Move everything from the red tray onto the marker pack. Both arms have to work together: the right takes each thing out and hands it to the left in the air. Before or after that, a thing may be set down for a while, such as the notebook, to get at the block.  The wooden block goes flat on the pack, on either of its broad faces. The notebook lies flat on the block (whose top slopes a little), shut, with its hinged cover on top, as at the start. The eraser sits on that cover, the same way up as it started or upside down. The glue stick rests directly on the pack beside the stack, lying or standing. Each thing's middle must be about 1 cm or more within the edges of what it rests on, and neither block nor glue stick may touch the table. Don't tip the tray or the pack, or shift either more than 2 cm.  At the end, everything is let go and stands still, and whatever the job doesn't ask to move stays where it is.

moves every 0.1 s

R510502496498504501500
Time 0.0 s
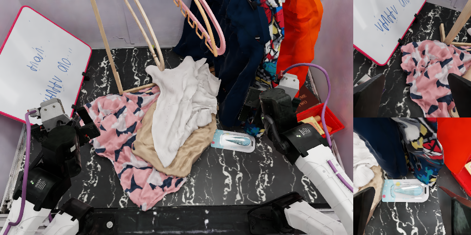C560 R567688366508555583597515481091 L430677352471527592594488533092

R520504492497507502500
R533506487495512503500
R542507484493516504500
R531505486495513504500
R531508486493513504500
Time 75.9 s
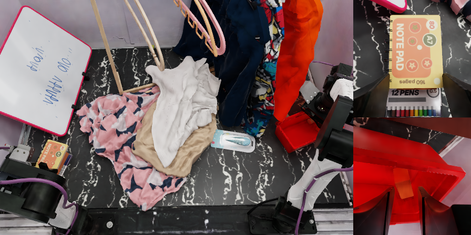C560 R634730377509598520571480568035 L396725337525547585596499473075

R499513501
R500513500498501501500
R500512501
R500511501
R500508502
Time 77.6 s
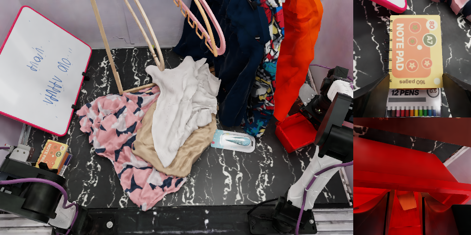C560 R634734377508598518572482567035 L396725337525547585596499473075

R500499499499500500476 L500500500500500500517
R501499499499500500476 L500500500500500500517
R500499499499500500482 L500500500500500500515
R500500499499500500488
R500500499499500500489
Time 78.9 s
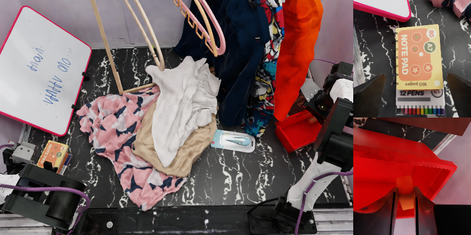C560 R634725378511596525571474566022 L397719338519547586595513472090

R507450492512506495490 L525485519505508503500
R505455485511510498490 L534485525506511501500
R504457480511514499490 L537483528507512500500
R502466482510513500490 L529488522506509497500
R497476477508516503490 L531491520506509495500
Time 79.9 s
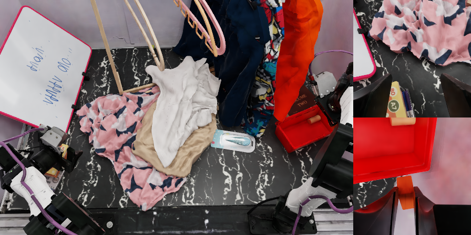C560 R632709366517593533588471537022 L422713351546538580583513446070

R484491471506519509490 L537490512505512495500
R481491471506519510490 L537488511505511495500
R482493474506517510490 L534488510505511495500
R476494472506517511490 L537487508504511494500
R472495472506518513490 L537486507504511494500
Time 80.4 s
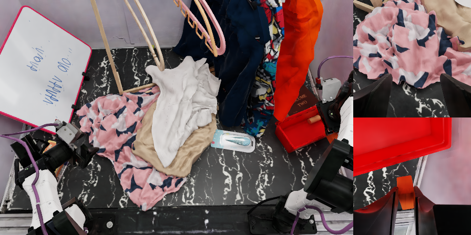C560 R626707356515594532596479517022 L436710353561532573575508434070

R473496474505517512490 L534487506504511495500
R469496474505517514490 L537486504504511495500
R466497474506518515490 L537485503504511494500
R468499475505516514490 L535486502503510495500
R463499475505516515490 L536484500503510494500
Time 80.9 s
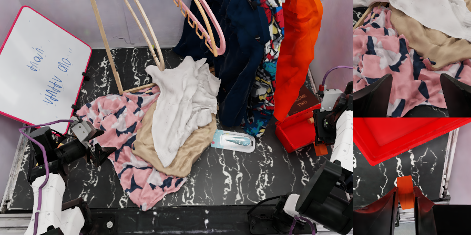C560 R615707347508594533600493498021 L452707353575526560562503421070

R461499477505516517490 L535482500503509494500
R462501480504514516490 L532484500503508495500
R458501481504513517490 L533483498503507494500
R455501483504512518490 L533482498502506494500
R455502485504510518490 L531483498502505494500
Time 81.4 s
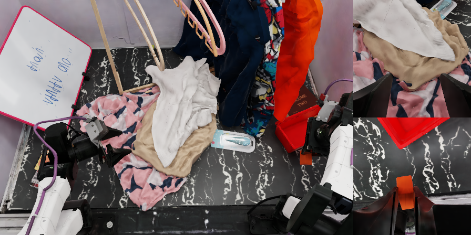C560 R603707339498594535598509481021 L467703349587520546547497412070

R452501487504509519490 L533479496502505493500
R450501489504508520490 L533478496502505492500
R453501490503507519490 L531479496501504492500
R451500491503505521490 L531476494501504491500
R450499493502505522490 L531475494500503490500
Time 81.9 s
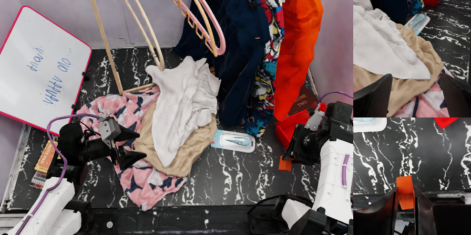C560 R587708335483591537592528474021 L480697343594513533534490406070

R452500494502503521490 L529477494500502490500
R451498495501502522490 L530475492499502489500
R452496496501502522490 L531473491498501488500
R455495497501501521490 L529471492499501487500
R455494498501500521490 L530469490498501486500
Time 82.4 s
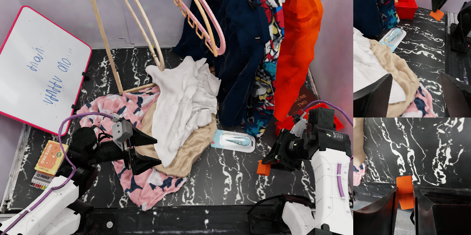C560 R571708332463586535584547472021 L493691335598506520521481404070

R455492499502500522490 L529466490497500484500
R458491501502500521490 L528466489496500484500
R457488501502499522490 L528463487495501483500
R456485501501499523490 L527461487494500482500
R463486501502499520490 L522464490496499484500
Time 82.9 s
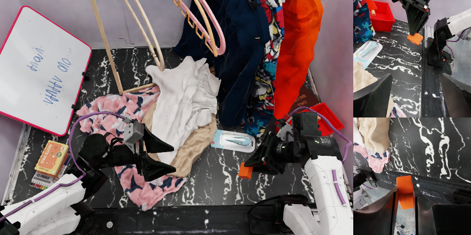C560 R556706329446578530573562471021 L504685326599496510508468406070

R461482500500498522490 L520462491497498483500
R459478499499497524490 L518461494497497483500
R466481500500497520490 L513465498499496485500
R463477499499496522490 L507469502501495487500
R462473500497496523490 L502471508503494489500
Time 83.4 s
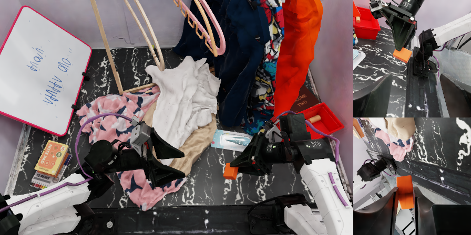C560 R545702327431568525560573468021 L509681322599489508503461408070

R457466500495493526490 L500474508504494490500
R454462499493491527490 L500477507504495492500
R467469503495494522490 L500478507504495492500
R469466504495494521490 L500480506504495493500
R471464504495494520490 L501482504504496494500
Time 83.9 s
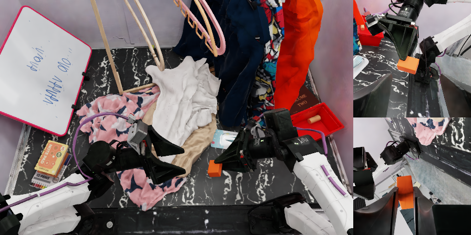C560 R532695327417554513546580462021 L509678323598484512505462408070

R474466503497493518490 L501486502503498496500
R476465502497492518490 L500490500502499497500
R479464504499493516490 L500493500
R481463504501493516490 L500496499
R482464503502493515490
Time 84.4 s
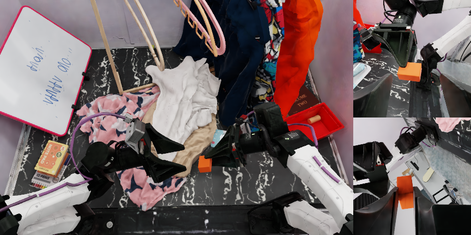C560 R525689327410543503537581455021 L509675324597480513505464407070

R487469502503495513490
R489472501503495511490 L500502499
R491473501504495510490 L500503499
R491474501504494510490 L500503500
R491475500504494510490 L500503499
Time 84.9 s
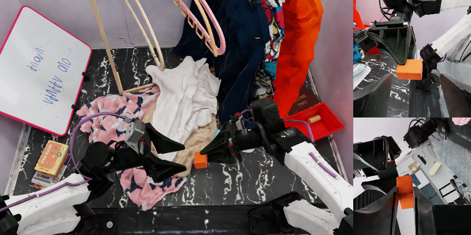C560 R522685328407538500533581452021 L509675324597480513505464407070

R491475500504494510490 L500503499
R492476499504495509490 L500503499
R494477499505495508490 L500503500
R496480499506496508490 L500503500
R497482499506496507490 L500503500
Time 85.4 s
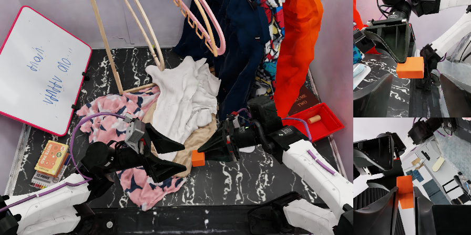C560 R520682329406535498531581451021 L509675324597480513505464407070

R498483498506496507490 L500503500
R498485498506496506490 L500503500
R499486498506497505490 L500502500
R499489499505498504490 L500502500
R500493499503499502490
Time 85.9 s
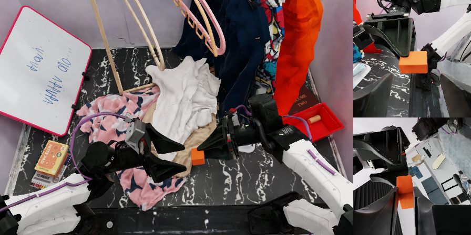C560 R519679329405530496529584455021 L510675324597480513505464407070

R500497499
hold
hold
hold
hold
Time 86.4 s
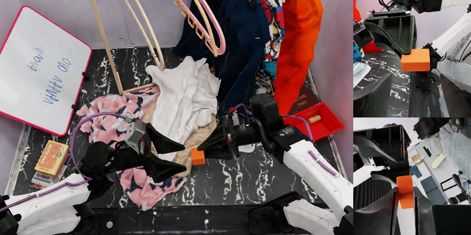C560 R519678328404529496528585456021 L510675324597481513505464407070

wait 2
L505499501499502500500
L510498501497503500500
L515497502496504500500
L519491503496505498500
L518487502498505497500
L516485502500504496500
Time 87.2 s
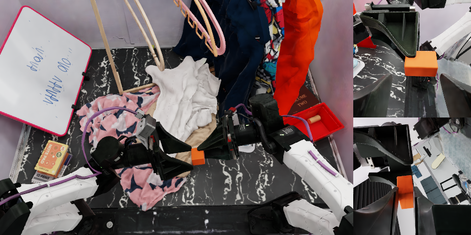C560 R519678328404529496528585456021 L515677325598485510503457410070

L512485500501504496500
L509485500502503496500
L506487500502502497500
L504489500503501497500
L503490499503501497500
